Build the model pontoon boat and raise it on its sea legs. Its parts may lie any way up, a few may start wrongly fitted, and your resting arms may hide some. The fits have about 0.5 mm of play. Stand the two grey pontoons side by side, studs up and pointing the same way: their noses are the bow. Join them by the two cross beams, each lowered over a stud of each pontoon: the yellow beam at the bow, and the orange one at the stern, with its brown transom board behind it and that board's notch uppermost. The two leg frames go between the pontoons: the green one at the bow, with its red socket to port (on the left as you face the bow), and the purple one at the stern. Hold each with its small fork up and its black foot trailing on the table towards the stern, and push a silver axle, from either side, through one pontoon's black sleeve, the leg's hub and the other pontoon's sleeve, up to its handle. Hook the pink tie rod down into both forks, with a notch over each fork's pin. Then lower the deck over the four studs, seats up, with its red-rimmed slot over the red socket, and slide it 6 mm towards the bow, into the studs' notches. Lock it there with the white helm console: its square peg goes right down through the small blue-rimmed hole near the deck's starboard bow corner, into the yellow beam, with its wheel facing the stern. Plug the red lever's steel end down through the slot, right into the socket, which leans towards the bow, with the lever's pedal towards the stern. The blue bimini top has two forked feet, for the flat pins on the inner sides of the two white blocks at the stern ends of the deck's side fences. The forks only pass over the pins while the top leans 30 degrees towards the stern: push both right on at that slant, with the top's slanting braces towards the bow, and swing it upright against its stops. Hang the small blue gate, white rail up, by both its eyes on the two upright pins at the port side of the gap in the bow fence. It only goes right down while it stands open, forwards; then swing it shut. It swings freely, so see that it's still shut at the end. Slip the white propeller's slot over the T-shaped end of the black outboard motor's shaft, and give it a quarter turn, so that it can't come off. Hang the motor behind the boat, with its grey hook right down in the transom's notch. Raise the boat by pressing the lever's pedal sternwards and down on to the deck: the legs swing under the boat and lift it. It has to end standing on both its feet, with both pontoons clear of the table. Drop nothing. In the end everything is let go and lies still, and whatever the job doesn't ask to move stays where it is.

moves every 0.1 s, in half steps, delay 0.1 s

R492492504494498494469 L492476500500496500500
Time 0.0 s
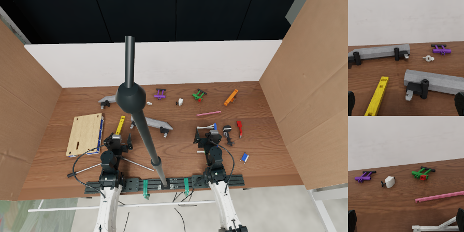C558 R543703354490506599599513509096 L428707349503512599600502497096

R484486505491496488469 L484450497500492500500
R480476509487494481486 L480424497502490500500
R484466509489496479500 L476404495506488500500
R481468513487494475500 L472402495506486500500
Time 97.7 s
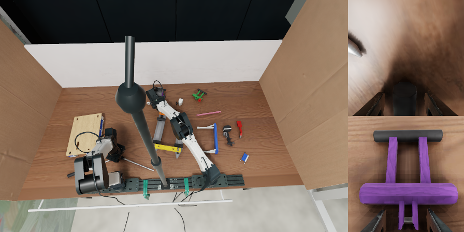C558 R471749442505568573600501492027 L416751328498600501535500594029

R496498498500500500486 L500500500500500500484
R494498498500500500486 L498500500500500500484
R494498498500500500486 L500500500502500500484
R494498500
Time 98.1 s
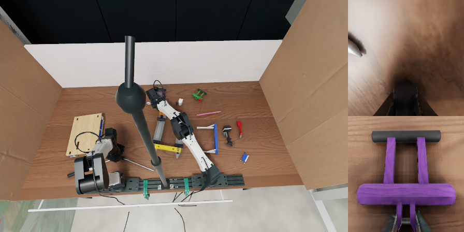C558 R472748441505568573600501492015 L416751329498600501536500593018

R494498500
R494498500
R494498500
R494500500
R494500500
R494498500
R494500500
R494498500
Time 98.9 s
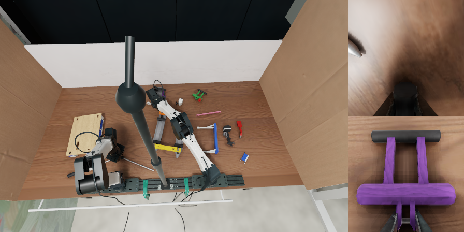C558 R472748441506568573600500492015 L416751329498600501536500593018

R494500500
R494500500 L500502496
R494500500 L500502496
R494500500 L500502496
R494500500 L500502496
R494500500 L500502496
R494500500
R494500500
R494500500
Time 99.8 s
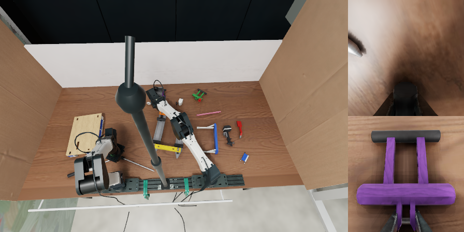C558 R472748441506568573600500492015 L416751328498600501536500593018

R494500500
R494500500
R494500500
R494498500
R494500500
R494500500
R494500500
R488472497504498504490 L504454508500498498490
R482446495504498506490 L505410516502496496490
R478420493504498508490 L497382560508494496490
R476394493506498510490 L489380594512494499490
R461366484507496520490 L487390601506492498490
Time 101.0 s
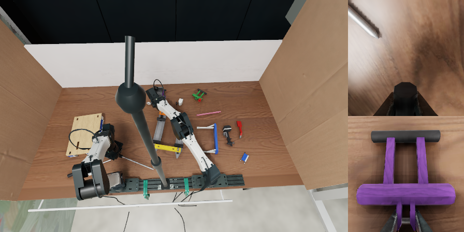C558 R472747441506570571600500492015 L416738330500600498536502593018

R449348472509494528490 L487400603502490498490
R451360478511494527490 L490434578504492498490
R455360476511494527490 L489458572506492500490
R463380474507494526490 L489472568504492502490
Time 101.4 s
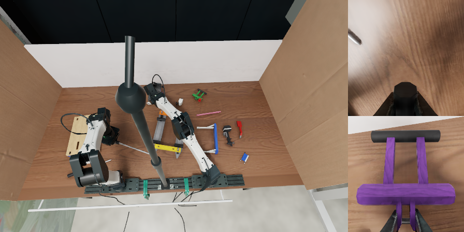C558 R468733439498569573599509494015 L414723343500600499533501594018

R467390468503494526490 L484470583504492504490
R473408471503496520490 L487476565504494504490
R475398473505496520490 L489486570504494502490
R481392473505494522490 L490490580502492500490
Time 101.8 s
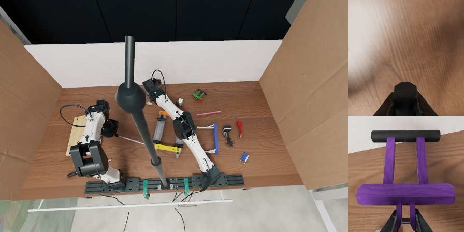C558 R465722437491567573598518496015 L411720353500600501531499595018

R483380475507494524490 L489494596500492500490
R487390479507496520490 L493496572500492500490
R485388471507496522490 L497496572502492500490
R482384465507494524490 L496494580502492500490
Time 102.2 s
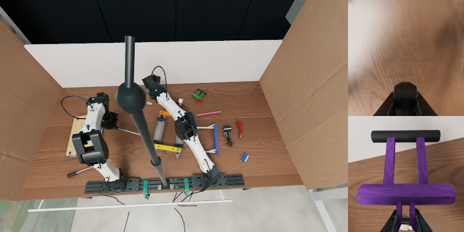C558 R463712435484566574597526498015 L409719365500600500528500596018

R480370459507492526490 L495494598502492500490
R480384461505494522490 L498500574500494500490
R480388455505492522490 L500508574502492500490
R476386453505492526490 L502512578502492500490
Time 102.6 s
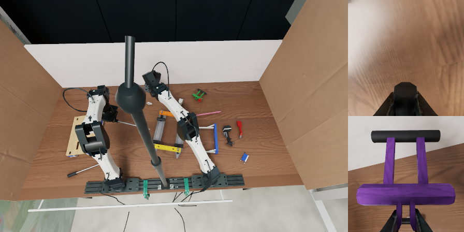C558 R462700432477563574594534500015 L407719377500600500525500597018

R477374445507490528490 L500520592502490498490
R482388451505492524490 L503520568500492498490
R485394447505492522490 L503536560500492498490
R485400443503490522490 L505548560500492500490
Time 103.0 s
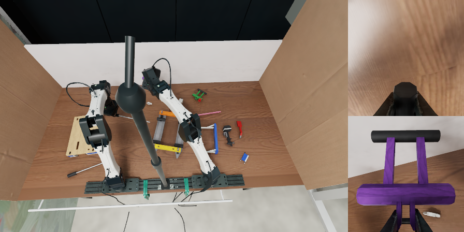C558 R460688427469559575590544503015 L406722388500600501522499598018

R485394437501490524490 L505564568500492500490
R487404443501490520490 L507554552
R489400441503490522490 L518548545
R491390437505490524490 L526540541504496500490
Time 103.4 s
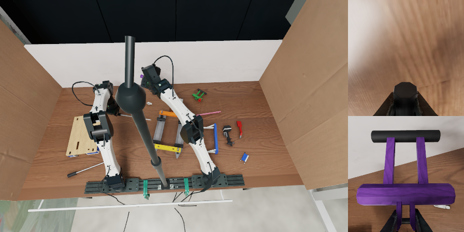C558 R459679422462557573586551505015 L405730394500600498519502598018

R493378430505488526490 L534546546506496500490
R495396436505490522490 L528540533
R497410430499490520490 L519528521
R500424422495488518490 L511518513
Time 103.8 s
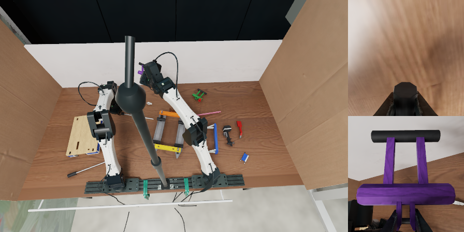C558 R459666416454551573580559509015 L409735398500600500519500598018

R500422412491486518490 L507514514
R499432430495488516490 L507514512
R505468436490492508490 L509514512
R513508439482494497490 L509514512
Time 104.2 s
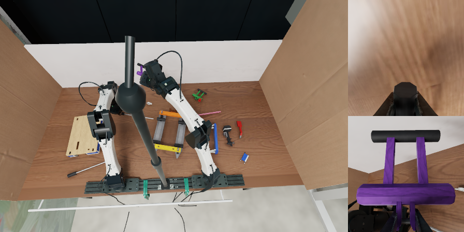C558 R459660407449552568577563509015 L409736399500600501518499598018

R517534439476494491490 L507514512
R517544443477494487490 L507514512
R521548443477494485490 L509514512
R521542445479496487490 L507514512
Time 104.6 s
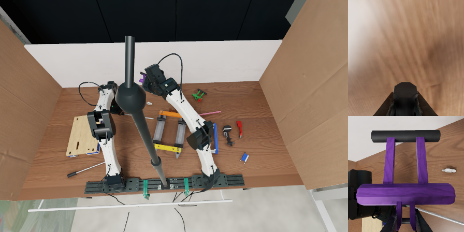C558 R463669401453566559582557501015 L409736399500600501518499598018

R525538441479496487490 L507514512
R527538439479496485490 L507514512
R527534439479496485490 L509514512
R529534437479496485490 L509514512
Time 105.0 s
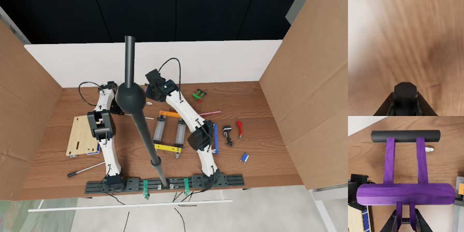C558 R468683394463580547589545493015 L409736399500600500518500598018

R533536434479496485490 L507510512
R531532435479496485490 L507506512
R533528434479496485490 L507504512
R535528432479496485490 L507504512
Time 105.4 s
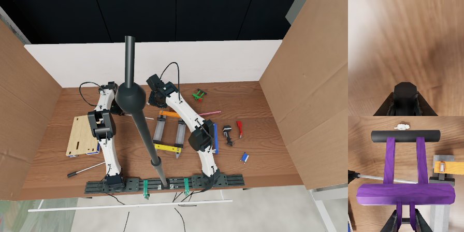C558 R473692388472589535593534488015 L409737399500600500518500598018

R535528432479496485490 L505504512
R539526430479496485490 L505504512
R542524426477496485490 L507504512
R540520428479496485490 L507504512
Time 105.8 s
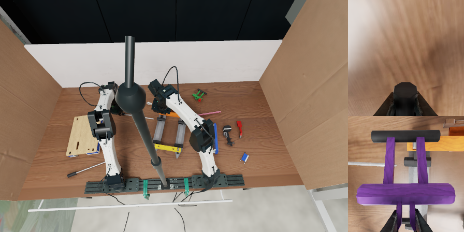C558 R480701379483596522596521484015 L409737399500600500518500598018

R539518430479496485490 L505504512
R539516432479496485490 L507504512
R537512436481496487490 L507504512
R529504447486496491490 L505504512
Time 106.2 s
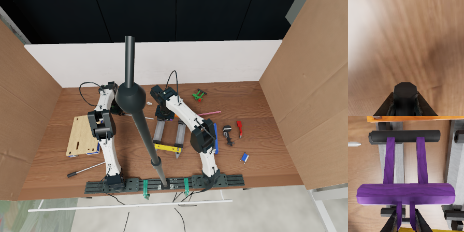C558 R487707370494600508598507482015 L409737399500600500518500598018

R520506459492496496490 L507504512
R516508469494496498490 L507504512
R511510473 L505504512
R509506478 L505504512
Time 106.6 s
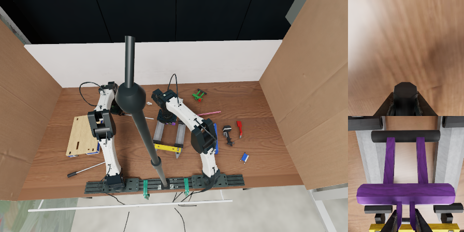C558 R490711366499600501598501481015 L409737399500600500517500598018

R509502480498496502490 L507504512
R509498482 L507504512
R509500482500498502490 L507504512
R509502482498498500490 L507504512
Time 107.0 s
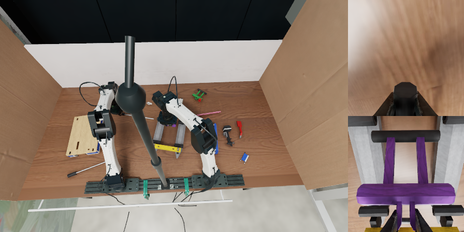C558 R491714365500600500598500482015 L409737399500600500517500598018

R509498482 L505504512
R507492486 L506504510
R505492486 L504504510
R503488488 L504502510
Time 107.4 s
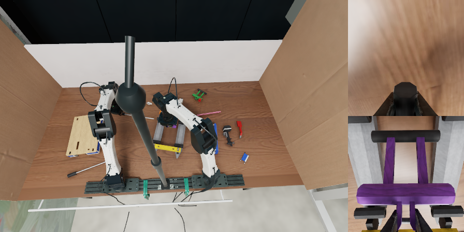C558 R492716364501600498598499482015 L409737399500600500518500598018

R505488488 L504502508
R505488488 L504502508
R503488488 L504504508
R503488488 L504504508
R505488488 L504504508
R505488488 L504504508
R503488488 L504502508
R503488488 L504502506
R503488488 L502500504
R505488488
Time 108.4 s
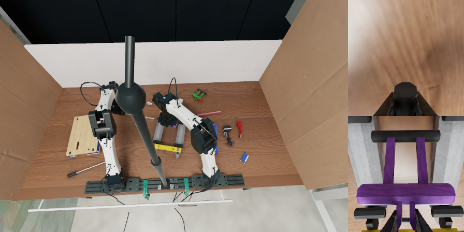C558 R492716364501600498598499482015 L410737400500600500517500598018

R505488488
R502488490
R502490490
R502490490
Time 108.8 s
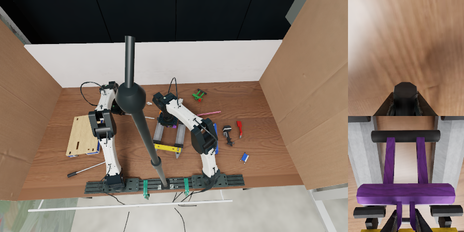C558 R492716364501600498598499482015 L410737400500600500517500598018

R502490490
R502490492
R502490492
R502490494
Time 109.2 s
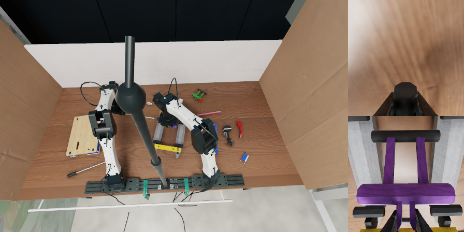C558 R492715364500600498598499482015 L410737400500600500517500599018

R502494494
R502494494
R502494494
R500494494
R502510494502498504490 L506496496500498498490
R504526494502496506490 L512490493
R508546494496496502490 L514490491
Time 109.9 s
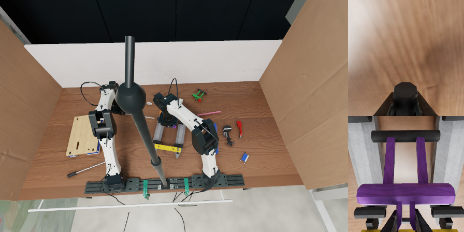C558 R492717364499600500598501482015 L410737400500600501517499599018

R508558498492498498490 L514490491
R505544518496500498490 L513490489
R502534532498500500490 L511492488
R508530536496500498490 L504496492
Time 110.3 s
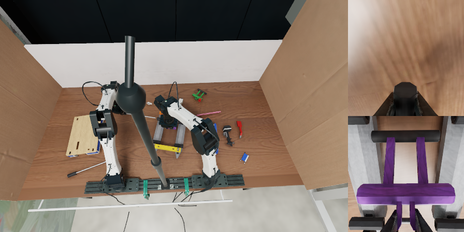C558 R492723366498600500599502483015 L412737400500600501517499599018

R510520539494498498490 L498500494
R508508540 L496500494
R506504538 L496500492
R504504532 L496500492
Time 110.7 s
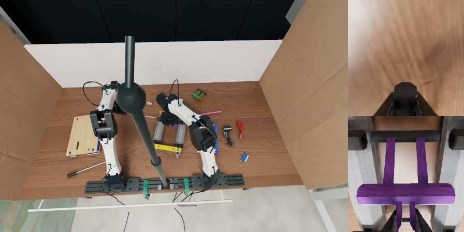C558 R493724371498600500599502483015 L412737401500600501517499599018

R503506520 L496500492
R503506516 L496500492
R503506516 L496500492
R503506522 L496500492
